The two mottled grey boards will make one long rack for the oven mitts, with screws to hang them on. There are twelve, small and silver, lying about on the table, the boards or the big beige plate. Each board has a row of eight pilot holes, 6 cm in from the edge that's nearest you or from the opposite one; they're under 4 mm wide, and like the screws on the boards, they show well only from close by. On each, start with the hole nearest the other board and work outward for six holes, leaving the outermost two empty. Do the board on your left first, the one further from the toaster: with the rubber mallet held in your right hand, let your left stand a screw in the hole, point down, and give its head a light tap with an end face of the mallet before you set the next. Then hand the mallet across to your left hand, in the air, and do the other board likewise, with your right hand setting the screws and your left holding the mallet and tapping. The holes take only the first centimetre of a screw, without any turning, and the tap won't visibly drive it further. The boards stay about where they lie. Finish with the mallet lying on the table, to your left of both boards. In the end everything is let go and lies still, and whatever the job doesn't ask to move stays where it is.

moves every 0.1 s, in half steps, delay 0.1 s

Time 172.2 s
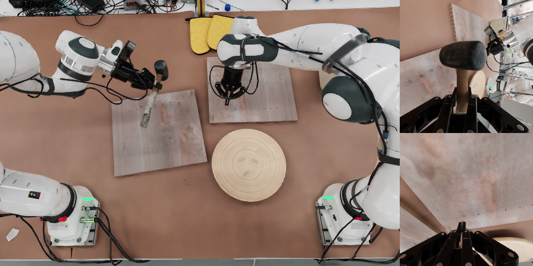C569 R521745378488587453597500477006e589621327 L454711378580557483556418490026e374594303

R506504498
R506502498
R504502500
hold
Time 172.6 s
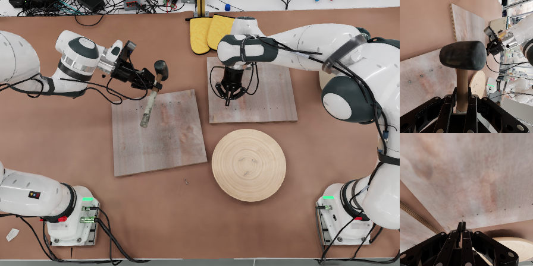C569 R522746377488587452597500476006e589621327 L454711378580557483556418490026e374594303

hold
hold
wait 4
R498504502
R498508502
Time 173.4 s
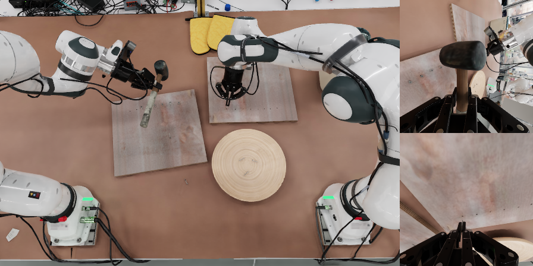C569 R522746377489587453597500477006e589621327 L454711378580557483556418490026e374594303

R498508502
R498510502
R498510502
R498510502
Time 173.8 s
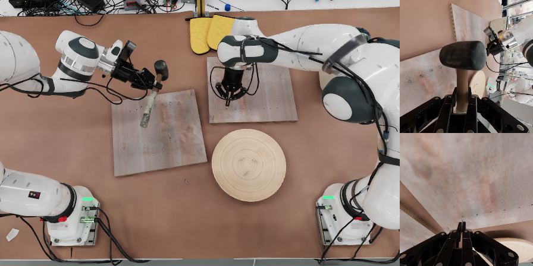C569 R522746377489588453597500477006e588621327 L454711378580557483556418490026e374594303

R498510502
R498510502
R498508504
R496508504
R496508504
R496508504
R496506504
R496504504
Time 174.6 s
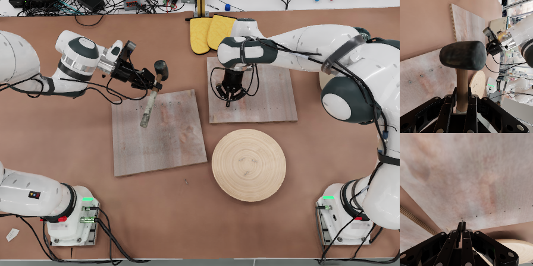C569 R522748377489588453597499476006e588621327 L454711378580557483556418490026e374594303

R494500504
R496500504
R496500502
hold
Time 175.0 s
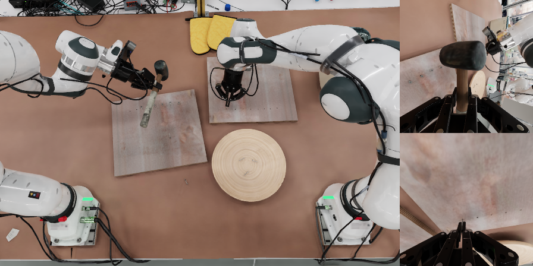C569 R522748378489588453597500476006e588622327 L454711378580557483556418490026e374594303

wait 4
R500500498
hold
hold
R500502498
hold
hold
hold
R500502498
hold
hold
R498502500
hold
R498504500
